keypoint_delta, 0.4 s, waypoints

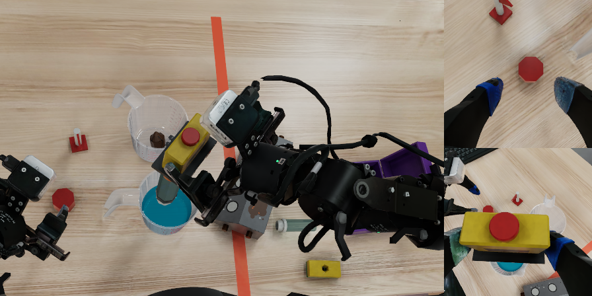R 70 604 258, -67 59 45, 55 0 83, 66. L -109 800 242, 36 73 59, 85 1 -53, 50. Camera 865, 17 91 39, 98 -18 0

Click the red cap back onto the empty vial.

R499502501524500538480500469 L502501500504500496497501501
